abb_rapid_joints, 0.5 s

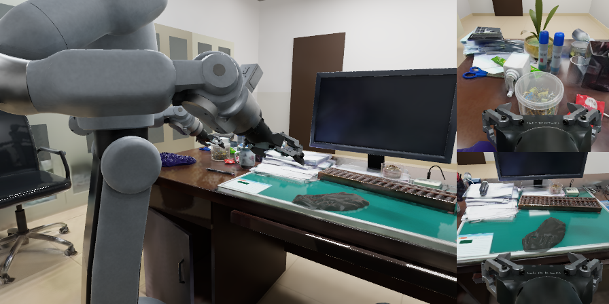R joints -121 72 70 136 20 -33 -37, 300 -330 156, 78 23 -59, 28 -96 -1, 102. L joints 83 -64 -23 -112 -49 28 -50, 492 363 52, 75 35 -57, 42 -91 0, 102. Camera -142 -814 313, 50 84 -21, 86 -51 0
T_ROB_R: MoveAbsJ [-120.9,71.9,70.1,135.7,20.2,-33.0,-36.6], vmax, fine, tool0;
T_ROB_R: g_MoveTo 101.8;
T_ROB_L: MoveAbsJ [82.8,-63.6,-23.4,-112.4,-49.5,27.5,-50.0], vmax, fine, tool0;
T_ROB_L: g_MoveTo 101.8;

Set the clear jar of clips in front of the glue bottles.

T_ROB_L: MoveAbsJ [78.2,-60.7,-20.2,-105.4,-51.9,24.0,-48.7], vmax, fine, tool0;
